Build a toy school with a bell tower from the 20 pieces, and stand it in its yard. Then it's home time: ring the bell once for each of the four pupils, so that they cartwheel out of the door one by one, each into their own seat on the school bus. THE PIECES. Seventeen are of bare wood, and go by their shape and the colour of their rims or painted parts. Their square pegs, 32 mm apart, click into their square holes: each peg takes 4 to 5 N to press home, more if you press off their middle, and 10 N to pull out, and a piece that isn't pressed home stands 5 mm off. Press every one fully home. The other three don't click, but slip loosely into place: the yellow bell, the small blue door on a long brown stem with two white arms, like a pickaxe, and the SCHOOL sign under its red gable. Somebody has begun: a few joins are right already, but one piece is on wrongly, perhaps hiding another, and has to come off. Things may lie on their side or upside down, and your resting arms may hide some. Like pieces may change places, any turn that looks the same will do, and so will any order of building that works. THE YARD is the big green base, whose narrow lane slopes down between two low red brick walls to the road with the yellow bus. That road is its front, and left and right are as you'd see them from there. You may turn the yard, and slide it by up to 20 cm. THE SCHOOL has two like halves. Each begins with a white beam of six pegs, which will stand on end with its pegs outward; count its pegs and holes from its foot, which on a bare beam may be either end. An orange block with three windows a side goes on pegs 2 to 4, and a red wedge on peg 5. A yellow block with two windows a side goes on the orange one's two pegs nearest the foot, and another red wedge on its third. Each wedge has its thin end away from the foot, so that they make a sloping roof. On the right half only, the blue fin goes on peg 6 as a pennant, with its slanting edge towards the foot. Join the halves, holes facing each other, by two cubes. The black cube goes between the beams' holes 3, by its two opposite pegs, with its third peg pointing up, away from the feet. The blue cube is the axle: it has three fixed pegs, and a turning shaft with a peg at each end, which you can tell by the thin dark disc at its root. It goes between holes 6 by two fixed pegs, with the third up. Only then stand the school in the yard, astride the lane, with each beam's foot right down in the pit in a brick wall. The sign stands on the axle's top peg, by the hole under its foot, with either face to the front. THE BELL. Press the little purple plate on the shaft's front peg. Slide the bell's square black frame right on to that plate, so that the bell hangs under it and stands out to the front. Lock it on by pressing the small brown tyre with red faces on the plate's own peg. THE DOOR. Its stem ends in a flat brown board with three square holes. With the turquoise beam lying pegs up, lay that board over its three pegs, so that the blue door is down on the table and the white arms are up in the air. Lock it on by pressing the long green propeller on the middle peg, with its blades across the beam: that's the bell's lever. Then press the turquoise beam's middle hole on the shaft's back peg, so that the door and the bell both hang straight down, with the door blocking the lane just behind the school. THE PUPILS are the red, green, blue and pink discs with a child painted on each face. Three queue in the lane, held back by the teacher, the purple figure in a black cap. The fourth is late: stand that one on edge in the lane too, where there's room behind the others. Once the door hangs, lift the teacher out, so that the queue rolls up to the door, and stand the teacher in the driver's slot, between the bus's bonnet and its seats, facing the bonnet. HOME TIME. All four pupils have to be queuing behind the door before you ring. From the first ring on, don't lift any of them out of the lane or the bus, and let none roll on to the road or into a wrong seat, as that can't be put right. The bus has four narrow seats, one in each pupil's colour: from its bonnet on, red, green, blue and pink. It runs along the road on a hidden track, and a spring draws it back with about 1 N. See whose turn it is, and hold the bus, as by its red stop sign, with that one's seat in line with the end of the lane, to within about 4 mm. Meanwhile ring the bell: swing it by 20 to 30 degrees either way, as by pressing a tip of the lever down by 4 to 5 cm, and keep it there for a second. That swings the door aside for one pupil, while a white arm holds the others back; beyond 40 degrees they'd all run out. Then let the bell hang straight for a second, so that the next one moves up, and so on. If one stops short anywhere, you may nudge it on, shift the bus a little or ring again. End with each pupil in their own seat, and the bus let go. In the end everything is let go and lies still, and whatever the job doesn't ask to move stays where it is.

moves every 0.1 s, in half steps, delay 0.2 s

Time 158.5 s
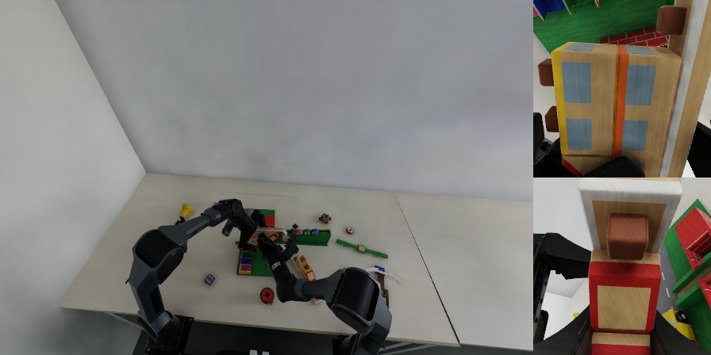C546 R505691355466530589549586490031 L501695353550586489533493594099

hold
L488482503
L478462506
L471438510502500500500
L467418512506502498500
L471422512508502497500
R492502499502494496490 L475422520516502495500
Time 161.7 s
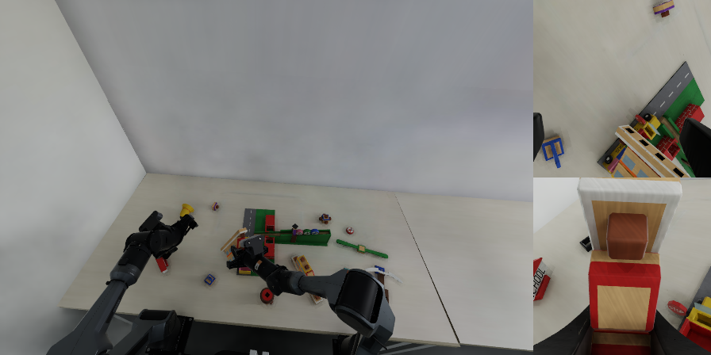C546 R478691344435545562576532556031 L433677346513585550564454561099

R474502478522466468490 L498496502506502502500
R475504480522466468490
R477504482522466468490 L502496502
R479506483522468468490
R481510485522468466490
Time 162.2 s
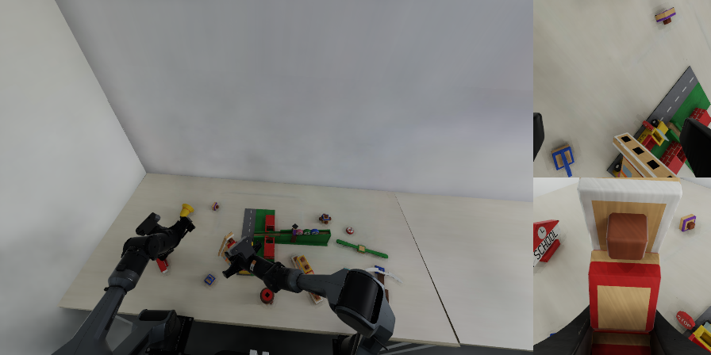C546 R473691340432550553564506576031 L432676346511584552566454560099

R481512487524468466490
R483514487524468466490
R485518489524470466490
R487522491522470466490
R488522495522470464490
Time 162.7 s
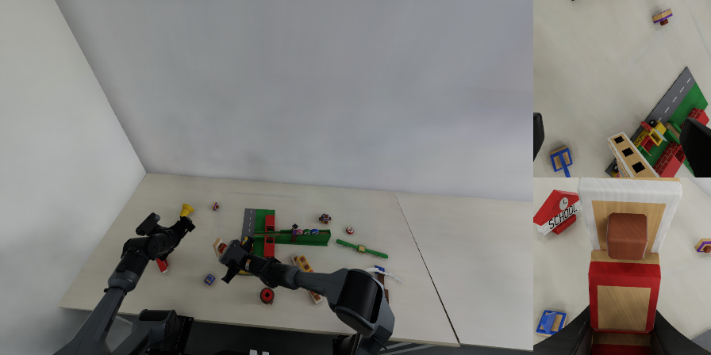C546 R469691338431555548544480587031 L432676346512584553566453559099

R490522497522470464490
R490524499524470464490
R492524501524470466490
R494526502524472466490
R494524504524472466490
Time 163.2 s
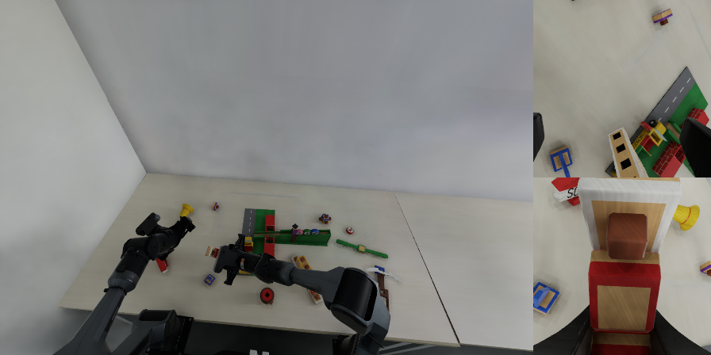C546 R466693338434562543519458589031 L432676346512584553566453559099

R496524506524472464490
R497524508524472464490
R499526510524472464490
R499526512524472464490
R499528514522474464490
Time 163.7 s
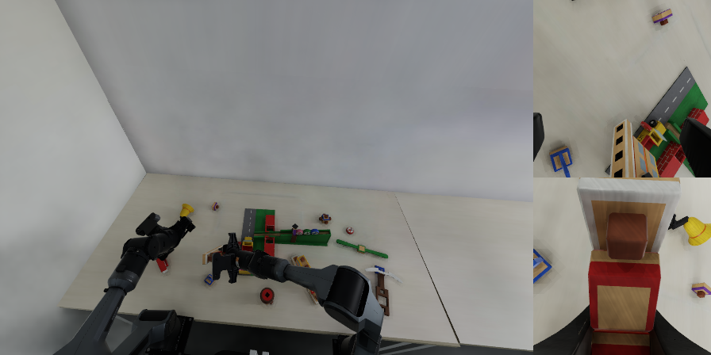C546 R465695339440568542489440579031 L432676346512584553566453559099

R501528516522476464490
R501528518523474462490
R503526520523474462490
R504526522523474462490
R506526524523476462490
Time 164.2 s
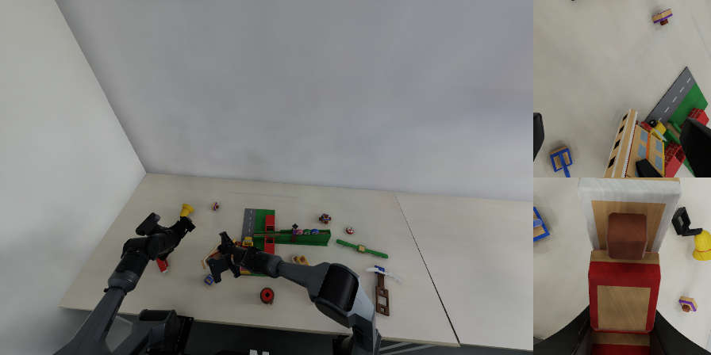C546 R464698343447573543461433563031 L432676346512584553566453559099

R506528526523476462490
R508528526523476460490
R508528528523476460490
R510526529523478460490
R510526531523478458490
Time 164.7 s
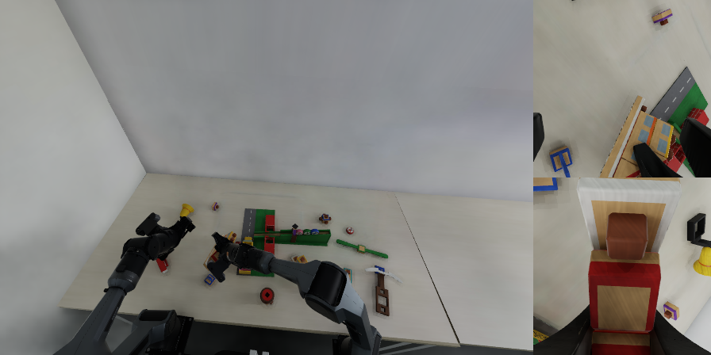C546 R463702348456576547435436542031 L432676346512584553566453559099

R512524533523478458490
R514522533521480458490
R517522535521480458490
R517520535521480456490
R519520537523480456490
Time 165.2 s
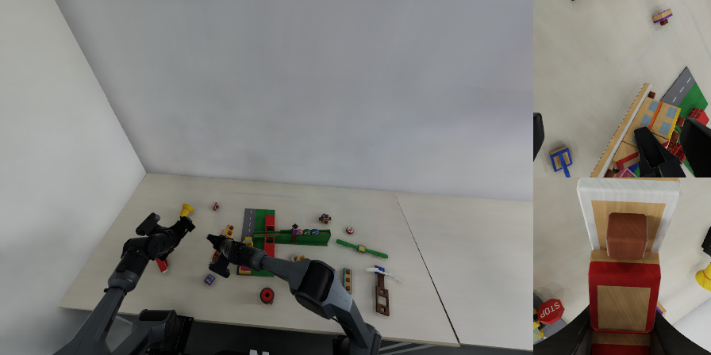C546 R463705355466577553416450519031 L432676346512584553566453559099

R521518537523482456490
R521518537523482454490
R523516536523484454490
R523516538523484454490
R525518536521486454490
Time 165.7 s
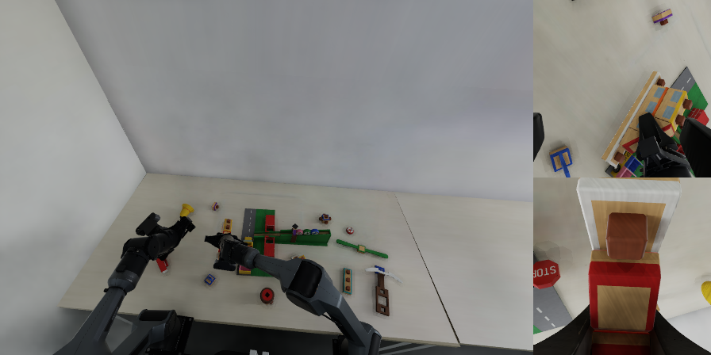C546 R465707362477576561404473497031 L432676346512584553566453559099

R523518534519488457490
R522514525514494467490
R519516513508498477490
R514518505505502486490
R512522501503504490490
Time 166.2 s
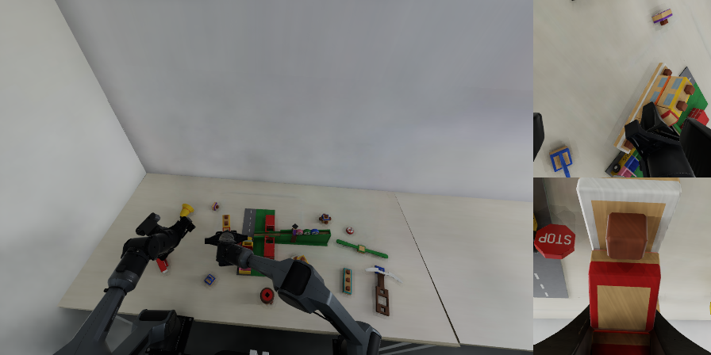C546 R466709367485573567401494485031 L432676346512584553566453559099

R512524501501504490490
R512522501501504492490
R512522501501506492490
R512516503504506494490
R512512503502506494490
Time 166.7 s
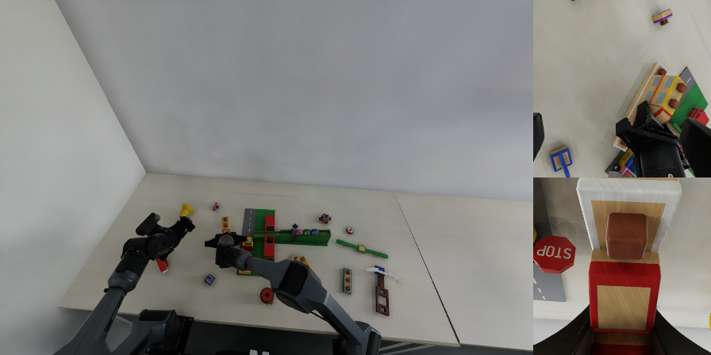C546 R466713367487573567402498483031 L432676346512584553566453559099

R512506503502506494490
R514506503502506494490
R514504503502506496490
R514506503502506496490
R512506501502504496490
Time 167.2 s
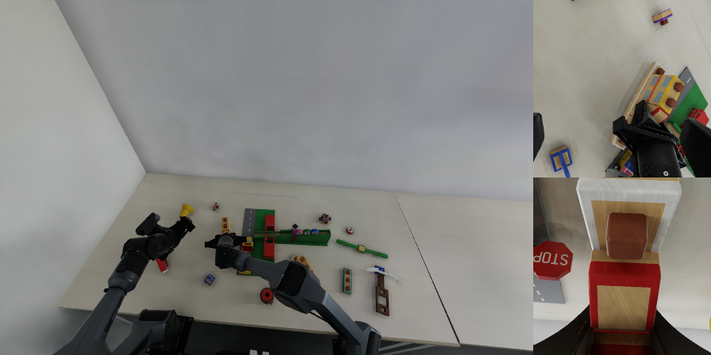C546 R465714367487572568401498483031 L432676346512584553566453559099

R512506501500504496490
R508506499
R506504500
hold
hold
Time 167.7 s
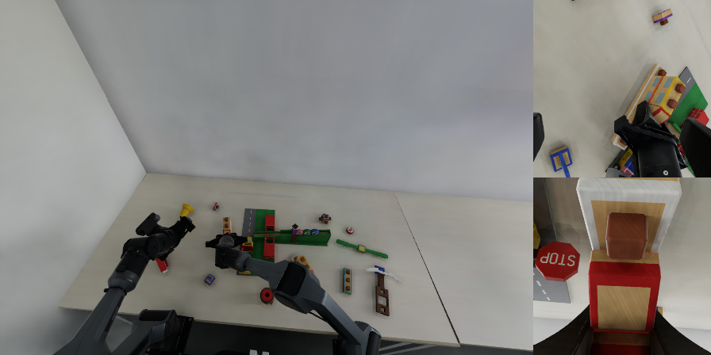C546 R467714367490572569401500485031 L432676346512584553566453559099

hold
R500506498
R498512498
R498512498
R498514500
R496516500
R494512500
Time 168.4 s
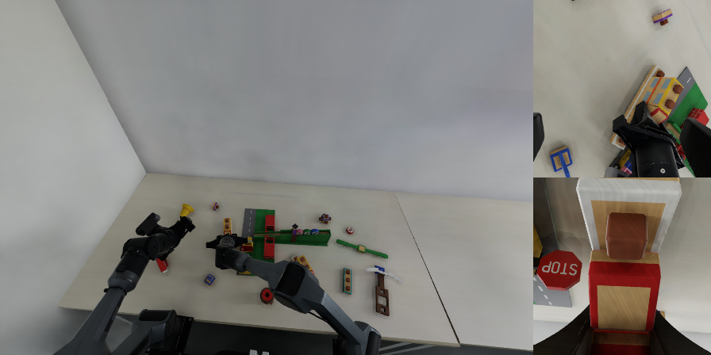C546 R467716367490573568401500486031 L432676346512584553566453559099

R494510500
R496508500
R494506500
R494508500
R496506500
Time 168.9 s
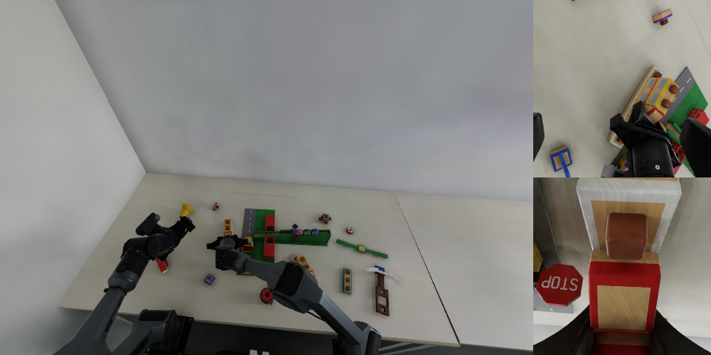C546 R467718367491573568401501487031 L432676346512584553566453559099

R494506500
R494506498
R494506498
R494506498
R496506498
R496504500
R496504500
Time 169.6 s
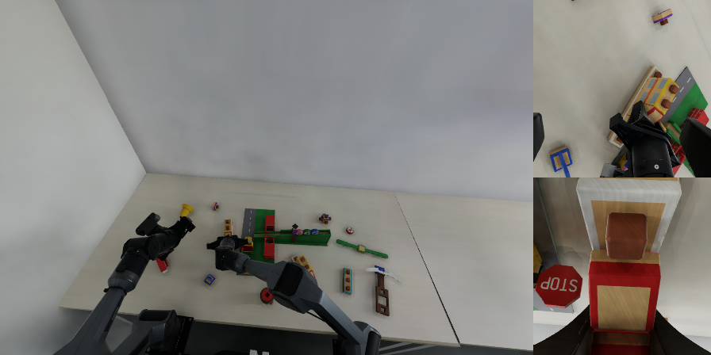C546 R467718367491572569401501487031 L432676346512584553566453559099

R496504498
R498504498
R498504498
hold
hold
